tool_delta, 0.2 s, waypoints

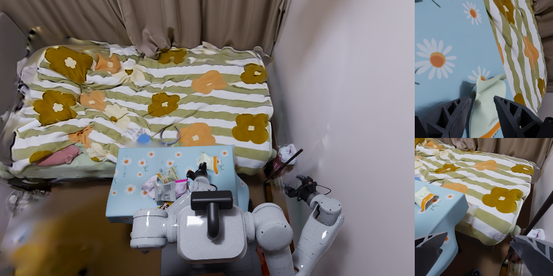R 432 1142 375, -33 58 74, 92 2 39, 79. L -16 1311 506, -4 67 74, 31 -70 65, 27. Camera 1383, 2 88 47, 100 -2 0

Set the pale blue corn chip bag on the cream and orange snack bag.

L504508488500500500501
